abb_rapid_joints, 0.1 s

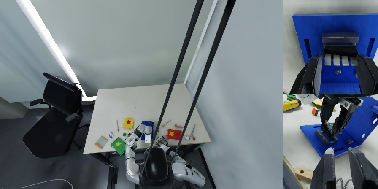R joints 13 -48 25 -35 10 -1 0, 229 -72 82, 77 60 -19, 62 -68 37, 14. L joints -85 20 -66 43 31 -56 -75, 312 7 46, 13 -2 -99, 16 99 0, 36. Camera -77 75 1094, 65 -4 -76, -9 -100 -2
T_ROB_R: MoveAbsJ [12.5,-48.4,25.2,-34.9,10.2,-0.9,-0.4], vmax, fine, tool0;
T_ROB_R: g_MoveTo 14.0;
T_ROB_L: MoveAbsJ [-84.9,19.6,-66.1,43.2,30.8,-56.0,-75.1], vmax, fine, tool0;
T_ROB_L: g_MoveTo 35.6;

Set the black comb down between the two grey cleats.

T_ROB_R: g_MoveTo 13.3;
T_ROB_L: MoveAbsJ [-84.7,20.1,-65.5,43.2,30.7,-55.5,-75.2], vmax, fine, tool0;
T_ROB_L: g_MoveTo 20.4;
